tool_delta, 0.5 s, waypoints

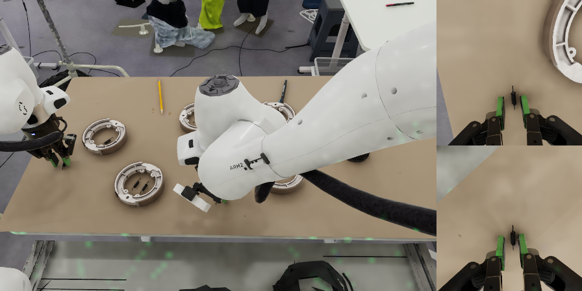R -7 686 434, 0 100 0, -82 0 57, 17. L -445 686 548, 0 100 -1, 100 0 10, 21. Camera 705, -2 75 66, 100 2 0

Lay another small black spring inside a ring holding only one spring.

R500502506500500500501 L501501505500500500499
